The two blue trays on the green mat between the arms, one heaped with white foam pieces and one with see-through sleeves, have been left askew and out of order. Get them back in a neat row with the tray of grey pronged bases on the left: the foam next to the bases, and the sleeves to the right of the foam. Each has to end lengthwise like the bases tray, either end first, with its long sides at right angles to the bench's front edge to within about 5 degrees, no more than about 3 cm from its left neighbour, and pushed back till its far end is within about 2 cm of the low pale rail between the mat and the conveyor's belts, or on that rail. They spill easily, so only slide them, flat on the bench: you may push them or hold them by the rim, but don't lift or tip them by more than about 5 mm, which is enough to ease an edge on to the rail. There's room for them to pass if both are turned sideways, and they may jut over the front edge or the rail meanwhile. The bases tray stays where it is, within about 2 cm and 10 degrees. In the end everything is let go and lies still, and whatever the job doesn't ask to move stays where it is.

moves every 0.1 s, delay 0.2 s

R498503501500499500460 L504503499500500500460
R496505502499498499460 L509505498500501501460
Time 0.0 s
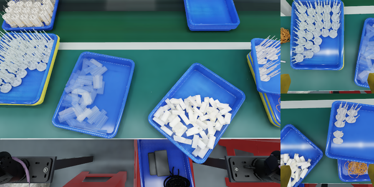C569 R612562303499588548600501501095 L390561304500588547600501499095

R490513504499495499467 L521513495499501502467
R485518506498492498486 L530517493500501502486
R487515505499493498493 L523512494502499502493
R488513506500493498500 L521511495503497502500
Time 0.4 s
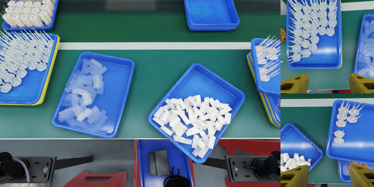C569 R610564304498589546600500504046 L395565303501589545600501495046

R487514508501492497500 L522513497503496503500
R484517507500491497500 L528517496502497503500
R483518508500490497500 L529519496502497503500
R483518508501490497500 L528519497503495503500
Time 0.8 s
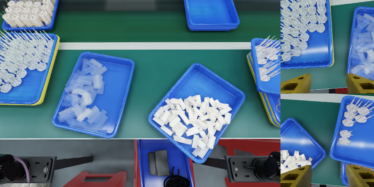C569 R605571305496590543599500511042 L406570300501590544600503491043

R484518509501490497500 L527518497503495503500
R483519509500490498500 L528517497503495503500
R483518510500490498500 L528517497503495503500
R484520510499490498500 L527518497503495503500
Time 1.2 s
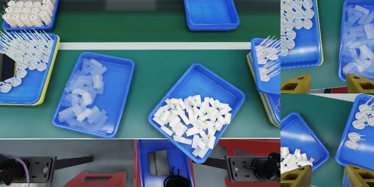C569 R600578307493591540598498521042 L418578297500591542599506487043

R483523510498490498500 L528521497502495503500
R483524510498490498500 L529523498502495503500
R483523510498490498500 L528522498502495503500
R483523510499489498500 L529522497502495503500
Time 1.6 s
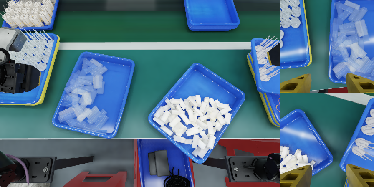C569 R595584310490592538595497530042 L429584294498590543598509484043

R483524510498489499500 L529522497503495503500
R483524508498489499500 L529522497503496503500
R483524509498489500500 L529523497502496504500
R482525508498489501500 L530523497502496504500
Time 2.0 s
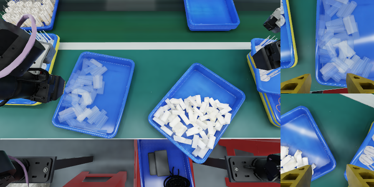C569 R590591312489593535592496539042 L441591291497591542598512483043

R482524508497489502500 L529522497502496504500
R482526507497488503500 L530521497503497503500
R482526507497487504500 L531519497503497502500
R483526506496487505500 L532517498503498502500
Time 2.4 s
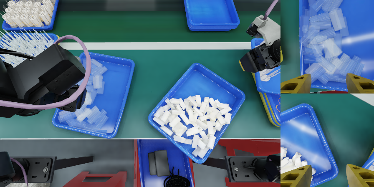C569 R586598315486594531588497547042 L451599288493591540597516481043

R483526506496487506500 L534517498503498502500
R483527506496487507500 L534517499504498502500
R485527504496487507500 L532518498504498502500
R487527504495487509500 L531519498503499502500
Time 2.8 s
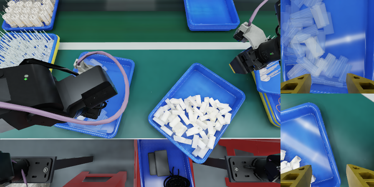C569 R583606318481595526583501556042 L463607286491591540596518480043

R489525504495488509500 L528517498503499502500
R491523503495489510500 L525515499503499502500
R492519501496490509500 L521513499503499503500
R492512499497492507500 L512507501503498502500
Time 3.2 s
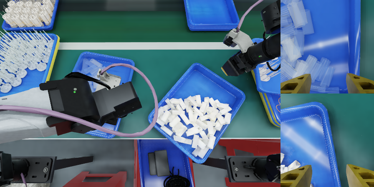C569 R580614320473594520576508564042 L473614283490591540596520478043

R493510498497493507500 L508506502503498502500
R494510497496493507500 L506505502503498503500
R495511497496494507500 L507506501503499503500
R495510498496495507500 L506507500502500504500
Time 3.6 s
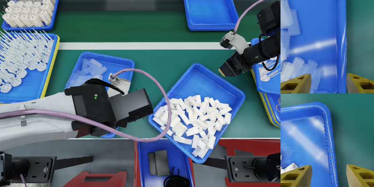C569 R579618321468593516572513569042 L479618283491591540596519478043

R495507498497495507500 L504506500502499504500
R495506498497495506500 L503504502503499503500
R495506498497495506500 L503504501503499503500
R495506498497495506500 L502505501502499504500
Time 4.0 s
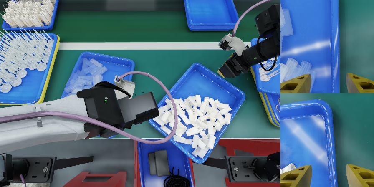C569 R579621321464592513569517571042 L482620282491591540595520478043

R495504499497496506500 L502504501502499504500
R496501499498497505500 L500503502502499503500
R495499499498498505500 L497501501502499503500
R495498500499498504500 L496500502502499503500
